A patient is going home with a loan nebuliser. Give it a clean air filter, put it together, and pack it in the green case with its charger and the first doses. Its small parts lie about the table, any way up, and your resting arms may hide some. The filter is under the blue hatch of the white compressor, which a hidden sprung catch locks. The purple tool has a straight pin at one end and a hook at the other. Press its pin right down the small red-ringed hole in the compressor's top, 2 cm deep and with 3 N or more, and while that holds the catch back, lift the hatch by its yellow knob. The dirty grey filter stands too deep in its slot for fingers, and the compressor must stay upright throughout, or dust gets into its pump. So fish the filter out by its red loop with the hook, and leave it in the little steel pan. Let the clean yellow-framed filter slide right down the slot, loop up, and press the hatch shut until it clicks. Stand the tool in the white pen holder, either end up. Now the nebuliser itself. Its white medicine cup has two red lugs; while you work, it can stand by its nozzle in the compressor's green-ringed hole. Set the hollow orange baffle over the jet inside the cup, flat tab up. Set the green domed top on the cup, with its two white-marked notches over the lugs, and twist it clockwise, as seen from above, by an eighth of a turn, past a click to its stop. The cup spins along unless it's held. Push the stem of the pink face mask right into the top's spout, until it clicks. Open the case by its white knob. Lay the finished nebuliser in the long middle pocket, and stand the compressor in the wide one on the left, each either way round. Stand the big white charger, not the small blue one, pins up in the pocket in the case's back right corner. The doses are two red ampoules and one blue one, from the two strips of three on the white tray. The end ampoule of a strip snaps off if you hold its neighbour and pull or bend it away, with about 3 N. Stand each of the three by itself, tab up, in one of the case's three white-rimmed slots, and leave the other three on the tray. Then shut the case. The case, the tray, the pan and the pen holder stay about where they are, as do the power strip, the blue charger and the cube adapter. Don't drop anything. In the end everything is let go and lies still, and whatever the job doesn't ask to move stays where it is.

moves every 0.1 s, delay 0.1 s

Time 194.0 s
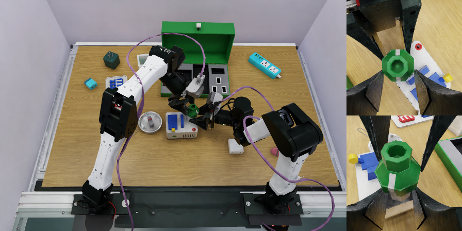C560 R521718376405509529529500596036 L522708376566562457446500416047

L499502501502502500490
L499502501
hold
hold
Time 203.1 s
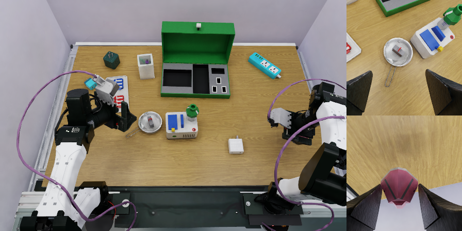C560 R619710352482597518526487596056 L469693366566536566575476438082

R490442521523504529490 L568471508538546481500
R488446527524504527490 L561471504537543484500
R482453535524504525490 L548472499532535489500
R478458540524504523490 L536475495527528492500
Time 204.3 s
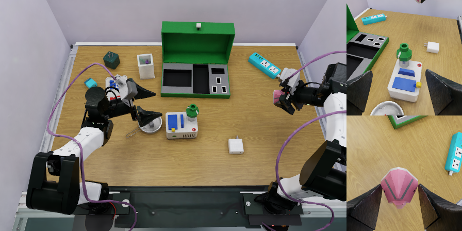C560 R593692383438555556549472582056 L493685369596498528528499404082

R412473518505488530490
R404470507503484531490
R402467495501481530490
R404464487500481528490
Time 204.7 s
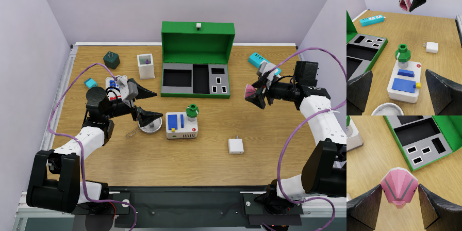C560 R561691385417535542541488590056 L493685369596497527527500404082

R413463484501483523490
R420464483501486519490
R429465486503491514490
R434469489503495511490
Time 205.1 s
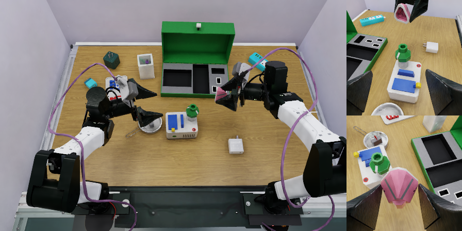C560 R538687379407524528528497596056 L493685369596497527527500404082

R441474493504500508490
R445479495504503507490
R461491500503505506490
R475501505503506505490
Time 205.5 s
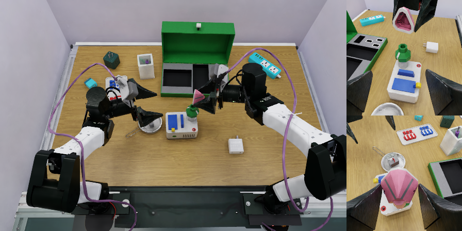C560 R519684373404519522522498597056 L493685369596497527527500404082

R490509510503506504490
R496510512504506504490
R498501510506504504490
R498492509507503504490
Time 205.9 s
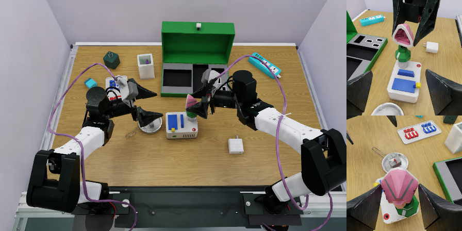C560 R518692374406520526527501596056 L493685369596497527527500404082

R497485508507502504490
R497484507506502504490
R497485506506501504490
R497486506505501504490
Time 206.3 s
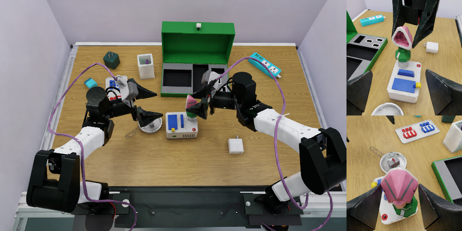C560 R518691375406519527527499596056 L493685369596497527527500404082

R498487505505501503490
R498490504504501502490
R499493503
R499495501
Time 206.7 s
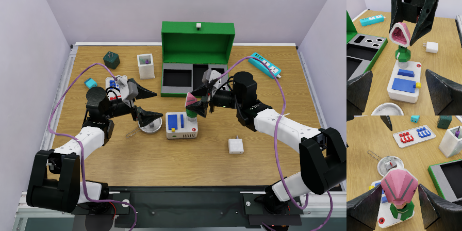C560 R517689376405516528528496596056 L493685369596497527527500404082

R499496500
R499497500
R500497500
R500497500
R500497500
R500497500
R500497500
R500498500
R500498500
R500498500
R500497500
R499503501499500500490
R499508502497500499490
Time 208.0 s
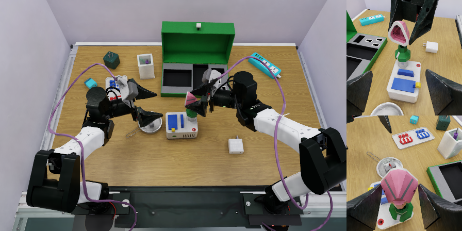C560 R517688376405515529528496596056 L493685369596497527527500404082

R499513502496500499490
R499516502495500498490
R499519503495500498490
R498520503495500498490
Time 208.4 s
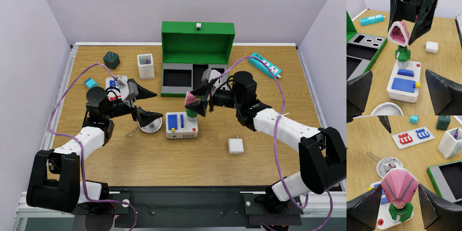C560 R517689376406516528528497596056 L493685369596497527527500404082

R500521503495500498490
R501521504496500499490
R502521503
R502521502499500500490
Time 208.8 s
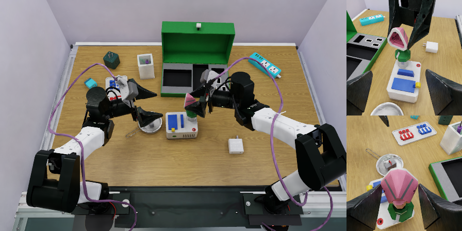C560 R516693377406518528528498596056 L493685369596497527527500404082

R502519499
R502519498
R503520497497500499490
R503520497496500499490
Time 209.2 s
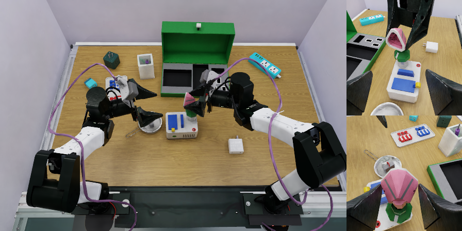C560 R516692378405516529528497596056 L493685369596497527527500404082

R503521496496500499490
R503522496495500498490
R503521496495500498490
R503521496494499497490
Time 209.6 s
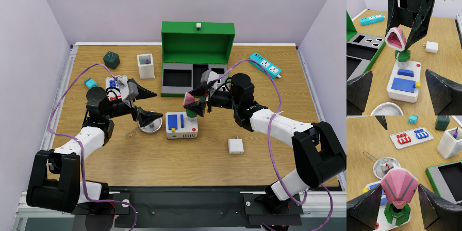C560 R516692378405513529528495596056 L493685369596497527527500404082

R504521496493500497490
R504521496492500496490
R505521496492500496490
R504521496492501496490
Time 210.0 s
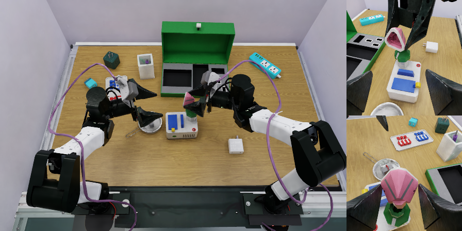C560 R516692378405512528527493596056 L493685369596497527527500404082

R504520497492501496490
R504520497492501496490
R504519497492501495490
R504520497492501495490
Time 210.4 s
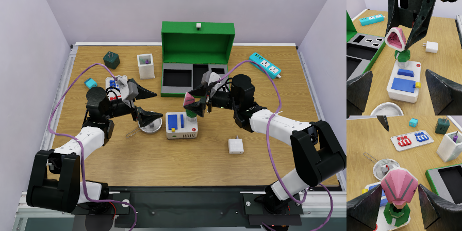C560 R516692378405511528527493596056 L493685369596497527527500404082

R503517498493501496490
R503514498494501496490
R502511498495501497490
R502508499496501498490
R501505499497500498490
R501503499498500499490
R500500500
R500497500499500499490
R500493500
R500488500
R500488500
R500488500
R500488500
R500488501
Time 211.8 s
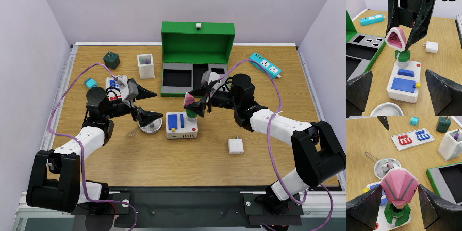C560 R516692378405513527527495596056 L493685369596497527527500404082

R500488501
R499488500
R499488500
R499488500
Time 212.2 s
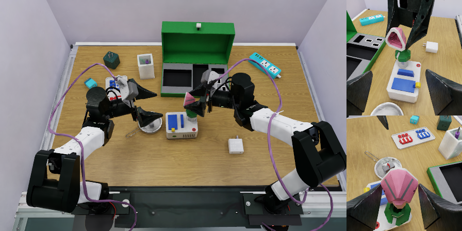C560 R516692377405515527527497596056 L493685369596497527527500404082

R499489501504500502490
R498489502505500502490
R498488503505500502490
R498488502505500502490
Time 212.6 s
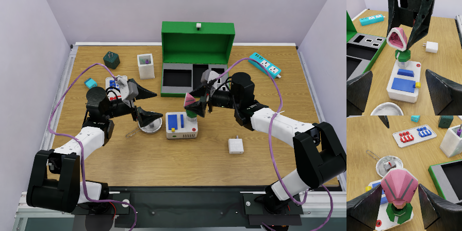C560 R516692377405516527527498596056 L493685369596497527527500404082

R498489502505500502490
R499485501504500502490
R501481500504500501490
R501484500503500501490
R500488501503500501490
R500493502503500501490
R499496502
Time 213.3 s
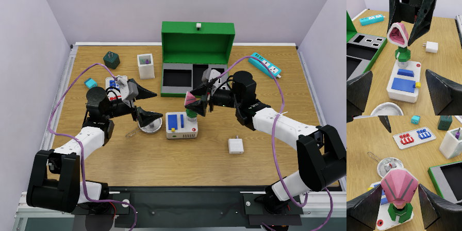C560 R517689376405515527527498596056 L493685369596497527527500404082

R499495502503500501490
R499495502503500501490
R499495502503500501490
R499495502503500501490
R499495502
R499496502
R500495502
R500496502
R500496502
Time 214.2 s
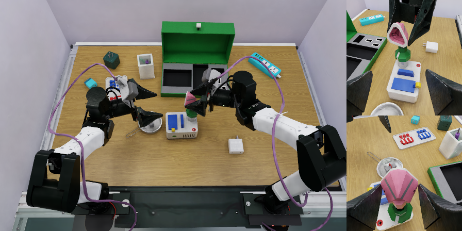C560 R516689377405515527527496596056 L493685369596497527527500404082

R500497501
hold
hold
hold
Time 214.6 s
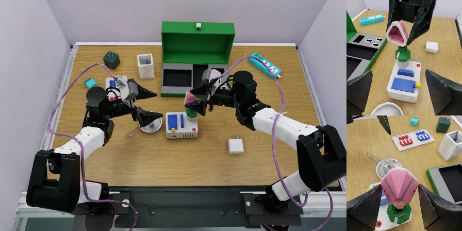C560 R516688377405514527527495596056 L493685369596497527527500404082

hold
R501498500
R501497499499500499490
R501499499
R501502499
R501505499
R501506499
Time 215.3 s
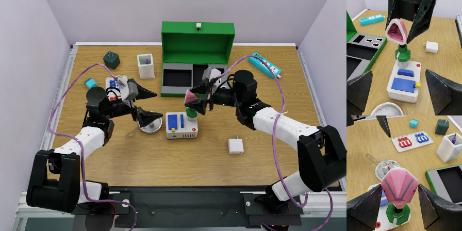C560 R516687377405513527527494596056 L493685369596497527527500404082

R501506499
R501506499
R501506499
R501506499
R501506499
R501506499
R501505499
R501504499
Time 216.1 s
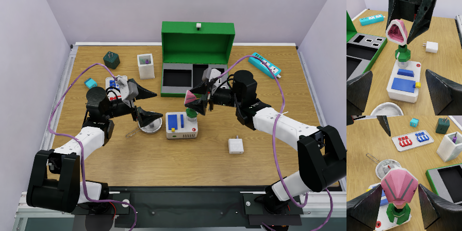C560 R516688377405514527527495596056 L493685369596497527527500404082

R501503500
R500502500
hold
hold
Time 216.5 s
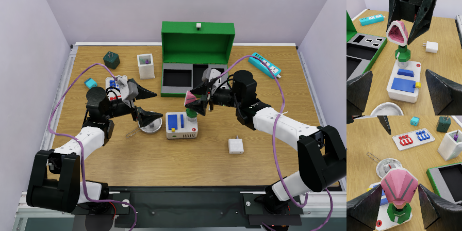C560 R516688377405515527527495596056 L493685369596497527527500404082

R500504501
R500507501499500499490
R499510502498500499490
R499513502497500498490
R499516502
R500517502499500499490
R500517501
R500518500501500501490
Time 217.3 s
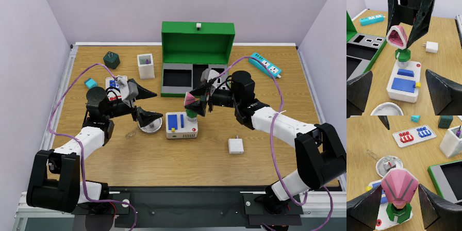C560 R516691378405517527527497596056 L493685369596497527527500404082

R501516499
R501513499
R501513498
R501514498
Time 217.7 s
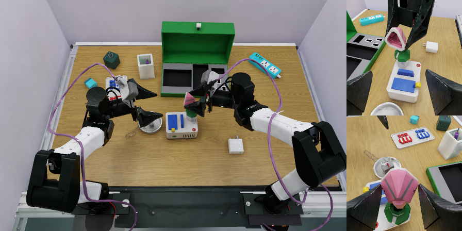C560 R516692378405514527527494596056 L493685369596497527527500404082

R502514498
R502514497
R502514497497500499490
R502514497496500498490
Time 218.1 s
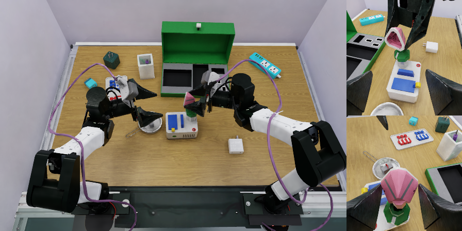C560 R516692378405512528527492596056 L493685369596497527527500404082

R502514497495500498490
R502514497494500497490
R502513497494500497490
R502513497494500497490
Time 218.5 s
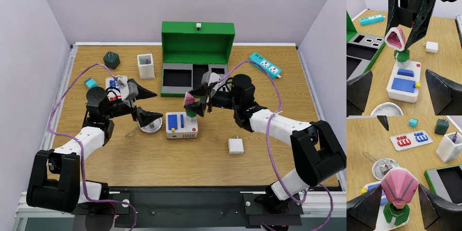C560 R516692378404512527526491596056 L493685369596497527527500404082

R502513498494500497490
R502513498494501497490
R502512499495501498490
R502511499495501498490
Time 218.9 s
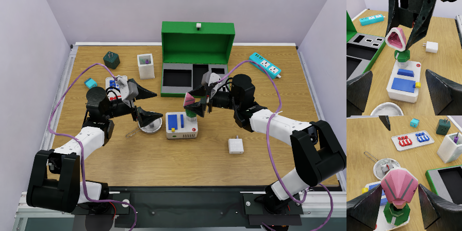C560 R516692378404511526525492596056 L493685369596497527527500404082

R502511499495501498490
R502511499495501498490
R502511499495501498490
R502511499495501498490
R502511499495501497490
R501511499495501497490
R502511499495502497490
R502511499495502498490
R501508500496501498490
R501505500498501499490
R500502500
R500499501500501500490
R499496501501500501490
R499493502502500501490
R498491502503500501490
R498487502504500502490
R498482502504500502490
R498478502504500502490
R499478502504500502490
R499478502504500502490
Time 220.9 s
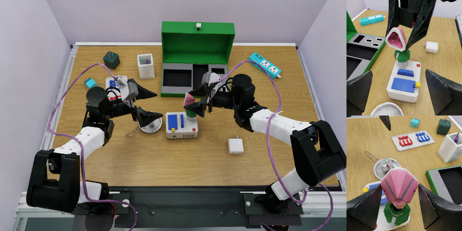C560 R516692377404512526525492597056 L493685369596497527527500404082

R498478503505500502490
R498478503505500502490
R498478503505500503490
R498478503506500503490
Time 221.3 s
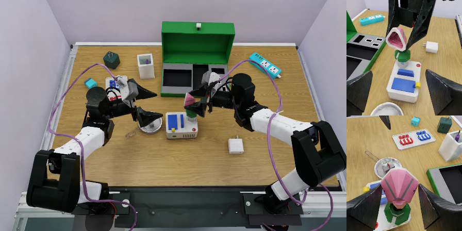C560 R516692377404513526525494597056 L493685369596497527527500404082

R498478503506500503490
R498479503506500503490
R498479503507500503490
R498479503508500504490
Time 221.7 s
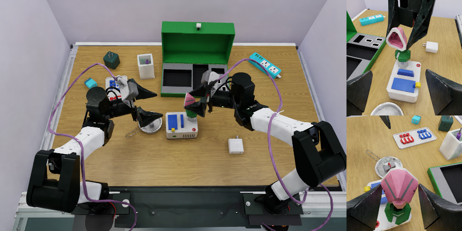C560 R516692377404514526525495597056 L493685369596497527527500404082

R498479503508500504490
R497480503507500504490
R497483503507500503490
R498489503505500502490
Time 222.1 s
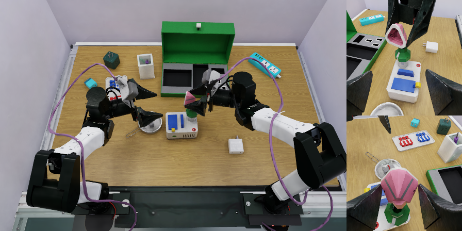C560 R516688378404511526525492596056 L493685369596497527527500404082

R498495501503500501490
hold
hold
R499502499
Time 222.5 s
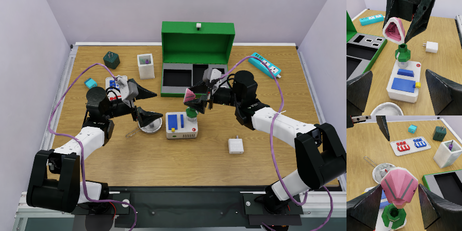C560 R516686378404509526525489596056 L493685369596497527527500404082

R500503499
R500503499
R500503500
R500503499
R501503500
R500503499
R500502500
R501505497496500498490
R503508495493500497490
R504511494490500495490
R505511493489500495490
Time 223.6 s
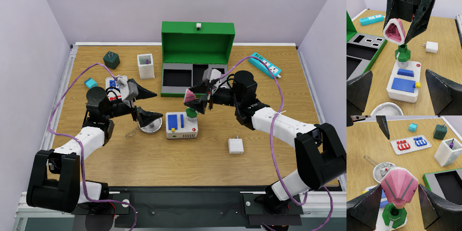C560 R516688377404513526525493596056 L493685369596497527527500404082

R503510494491500496490
R502510496494500497490
R501507497496500499490
R501505498
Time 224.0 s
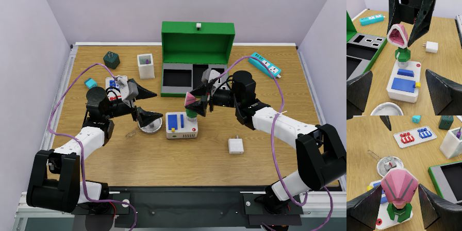C560 R517690377405516526526497597056 L493685369596497527527500404082

R500504498
R500504498
R500504498
R501504498
R500504498
R500504498
R500504498
R501504498
R501504498
R500504498
R500504498
R500507498498499499490
